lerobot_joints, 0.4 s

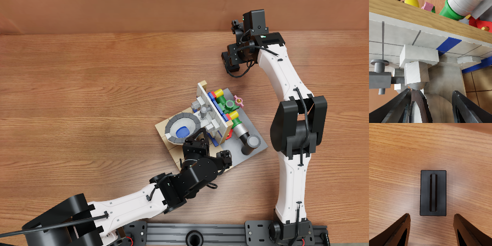R joints 8 137 122 -45 -3 -5, 581 -153 103, 48 12 -87, 25 -97 0, 48. L joints -61 82 32 20 -40 55, 265 -21 144, 88 -28 -39, -43 -11 -90, 43. Camera 25 33 888, 36 0 -93, 0 -100 0
{"right_j1.pos": 7.9, "right_j2.pos": 136.7, "right_j3.pos": 122.2, "right_j4.pos": -45.4, "right_j5.pos": -3.3, "right_j6.pos": -4.8, "right_grip.pos": 52, "left_j1.pos": -60.8, "left_j2.pos": 82.5, "left_j3.pos": 32.3, "left_j4.pos": 19.9, "left_j5.pos": -40.1, "left_j6.pos": 55.3, "left_grip.pos": 46}

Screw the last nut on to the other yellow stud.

{"right_j1.pos": 7.9, "right_j2.pos": 136.7, "right_j3.pos": 122.2, "right_j4.pos": -45.4, "right_j5.pos": -3.3, "right_j6.pos": -4.8, "right_grip.pos": 51, "left_j1.pos": -53.7, "left_j2.pos": 76.5, "left_j3.pos": 41.1, "left_j4.pos": 0.3, "left_j5.pos": -21.3, "left_j6.pos": 35.1, "left_grip.pos": 47}
